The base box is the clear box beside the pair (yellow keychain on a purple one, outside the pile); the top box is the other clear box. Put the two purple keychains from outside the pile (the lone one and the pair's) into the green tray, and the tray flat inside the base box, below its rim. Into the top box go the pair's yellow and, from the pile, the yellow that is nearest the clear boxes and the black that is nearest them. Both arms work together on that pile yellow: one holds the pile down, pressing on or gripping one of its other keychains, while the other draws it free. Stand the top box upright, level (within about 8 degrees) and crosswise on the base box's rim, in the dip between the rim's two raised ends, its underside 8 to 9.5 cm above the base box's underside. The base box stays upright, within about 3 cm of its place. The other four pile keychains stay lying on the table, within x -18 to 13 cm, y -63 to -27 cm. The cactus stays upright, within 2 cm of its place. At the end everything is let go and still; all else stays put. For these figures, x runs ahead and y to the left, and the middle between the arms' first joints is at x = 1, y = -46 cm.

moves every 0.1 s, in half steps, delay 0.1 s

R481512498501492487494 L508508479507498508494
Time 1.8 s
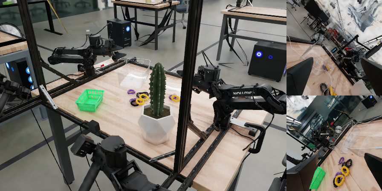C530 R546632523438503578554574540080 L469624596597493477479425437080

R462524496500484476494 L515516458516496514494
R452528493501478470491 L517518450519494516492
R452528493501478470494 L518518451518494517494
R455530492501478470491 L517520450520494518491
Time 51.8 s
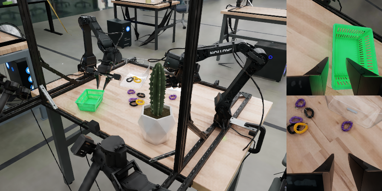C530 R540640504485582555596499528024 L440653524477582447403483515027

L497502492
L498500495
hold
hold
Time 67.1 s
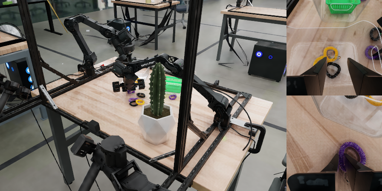C530 R475675557490582556598499520009 L480648592554582483472499404033

R524444491
R533448482
R535456472
R535454472
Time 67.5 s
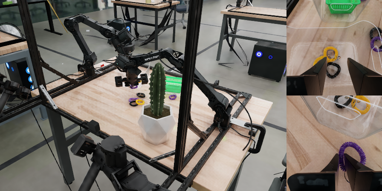C530 R481665555490582556598499520009 L480648592554582483472499404033

R519470483
R507490494
hold
hold
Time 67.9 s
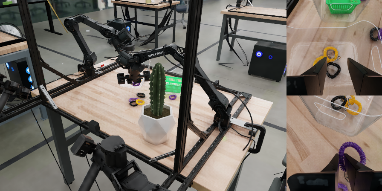C530 R483660552489582556598499521009 L480648592554582483472499404033

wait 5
R519482507498502499500
R570440520492508498500
R631388526486514498500
R677356519483518499500
R691360497482516500500
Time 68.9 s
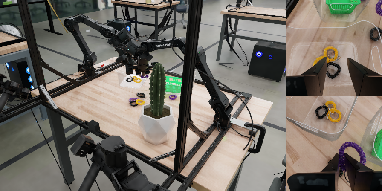C530 R505641557495587550599499511009 L480648592554582483472499404033

R668386475486514502500
R611430475490510502500
R544474485496504500500
R511496496
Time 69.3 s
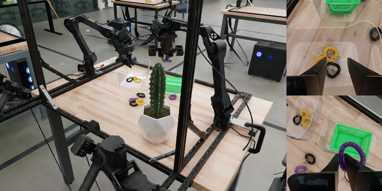C530 R529624554497590544600501504009 L480648592554582483472499404033

hold
hold
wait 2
R501528512494504499500
R508594544483516499500
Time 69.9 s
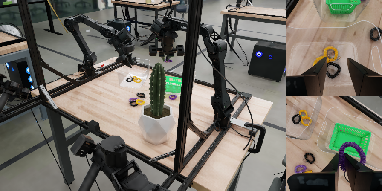C530 R529625554497590543600501504009 L480648592554582483472499404033

R529672571470530499500
R549720574462540502500
R560710552463538503500
R547644527477526502500
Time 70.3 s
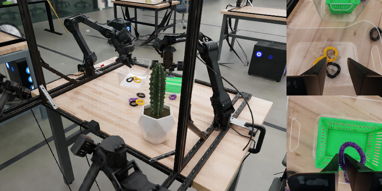C530 R538664567505598520598499479009 L480648592554582483472499404033

R521562508490512502500
R502510501
hold
hold
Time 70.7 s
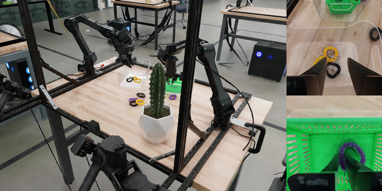C530 R540672568506599516597499474009 L480648592554582483472499404033

hold
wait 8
R500500500500498500515
R500500500500500500515
R500500500500500500511
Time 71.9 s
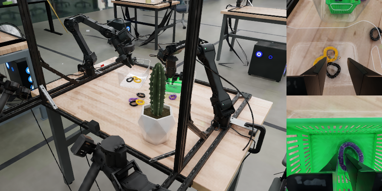C530 R540671568505599516597499474022 L480648592554582483472499404033

hold
hold
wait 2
R499456497
R501412494502498501500
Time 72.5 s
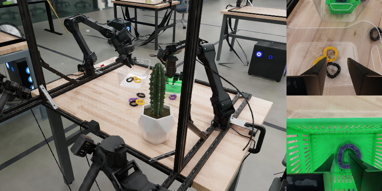C530 R540669568505599516597499474023 L480648592554582483472499404033

R499402479509494500500
R497420463512492497500
R494450455515492496500
R496468452515490496500
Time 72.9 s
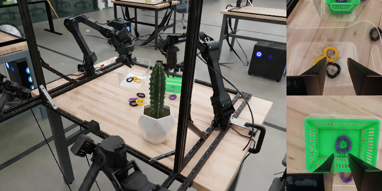C530 R539652562505597524598500479023 L480648592554582483472499404033

R499484451517490497500
R496490447519490498500
R496502447519490498500
R496510447519488498500
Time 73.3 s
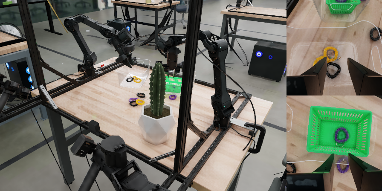C530 R538649551505593536599500487023 L480648592554582483472499404033

R495520449517488497500
R496524452517490497500
R497530454517492497500
R496534456516492499500
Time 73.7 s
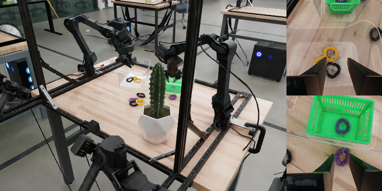C530 R538654541503588547600500494023 L480648592554582483472499404033

R498522475509494500500
R499518479507496499500
R498520477508496497500
R497524472508494497500
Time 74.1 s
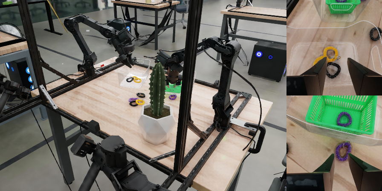C530 R537658536502585553600499499023 L480648592554582483472499404033

R499512484504496500500
R501514494503498499500
R499516497
R500518496
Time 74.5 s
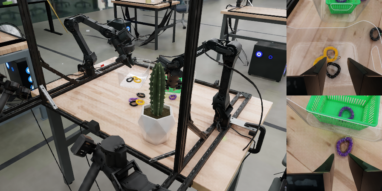C530 R537661534501583555600499500023 L480648592554582483472499404033

R502514496503500499500
R502512496
R502512496
R502512496
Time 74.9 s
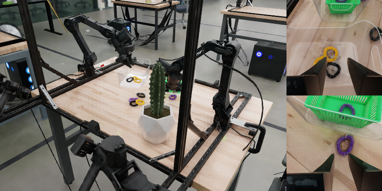C530 R537664533501583556600499501023 L480648592554582483472499404033

R499512497
R501508498
R501504498
hold
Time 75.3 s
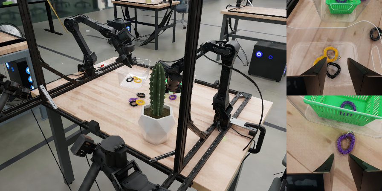C530 R537665532501583556600499501023 L480648592554582483472499404033

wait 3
R500516520502498501500
R501532536
R502540543
R499542539500498500500
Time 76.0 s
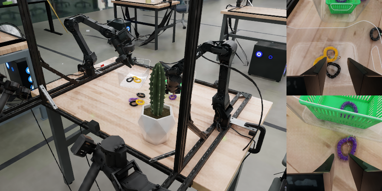C530 R537669537500582557600499501023 L480648592554582483472499404033

R499536526
R499528515
R500514504
R499506502
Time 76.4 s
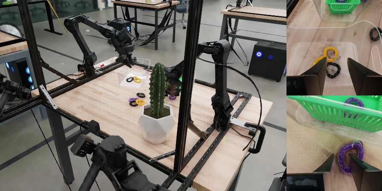C530 R537675541500582557600499501023 L480648592554582483472499404033

R500500500498498499494
R500500500498498499494
R500500500500500500488
R498500499500500500490
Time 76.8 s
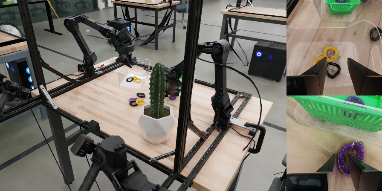C530 R537676541500583556600499502014 L480648592554582483472499404033

R498500499500500500492
R500500500500500500494
R499500502502500501495
R500500500500500500495
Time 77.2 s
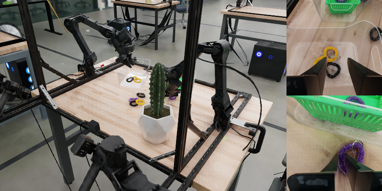C530 R537676541500582557600499502009 L480648592554582483472499404033

R495476491500500500504
R490452484
R487424481
R489410482
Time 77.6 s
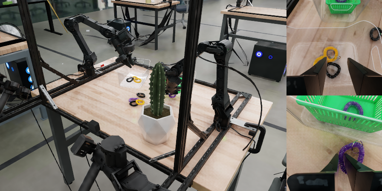C530 R535668539500582557600499502010 L480648592554582483472499404033

R493442488
R497482496
hold
hold
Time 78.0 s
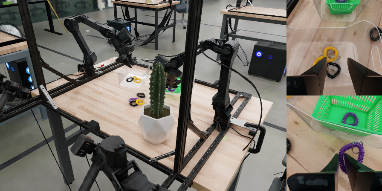C530 R534660538500582557600499502010 L480648592554582483472499404033

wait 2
R497490501497494496500
R494464504492482494500
R491430505485466491500
R494404504481456489500
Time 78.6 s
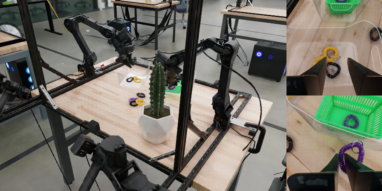C530 R533654538497585552599496513010 L480648592554582483472499404033

R502396496483452490500
R508408493487458494500
R509438491491472496500
R504474495496488498500
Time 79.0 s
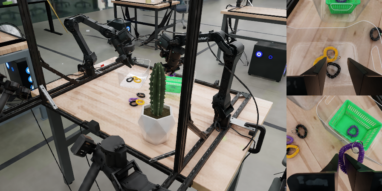C530 R534637538489590542592493539010 L480648592554582483472499404033

R501496498
hold
hold
hold
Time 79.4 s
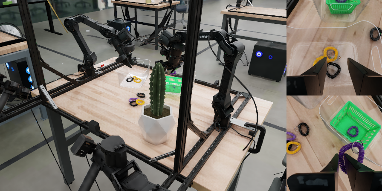C530 R534635537488591540591493542010 L480648592554582483472499404033

R496502503498498499500
R494510517497492496500
R488524530493482490500
R485538546489474486500
R484548559486468487500
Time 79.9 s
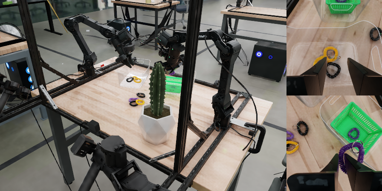C530 R532640543489593535585490551010 L480648592554582483472499404033

R488560567485464489500
R491572571483462490500
R496578571484460492500
R502580567486462493500
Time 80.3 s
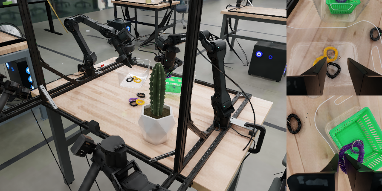C530 R531654557489597521569492572010 L480648592554582483472499404033

R508576559486466496500
R509568551487470499500
R509554537491476500500
R506532520495486502500
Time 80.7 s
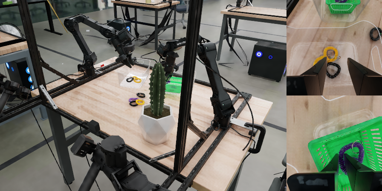C530 R533668567487599510551499586010 L480648592554582483472499404033

R501514507
hold
hold
hold
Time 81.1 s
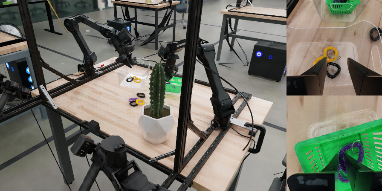C530 R533669568486599508550500587009 L480648592554582483472499404033

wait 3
R502500501500500500515 L492494479501500494500
R500500500500500500515 L482488458501498487500
R502470496500502500511 L478488457502498486500
R503440493 L481490465501498487500
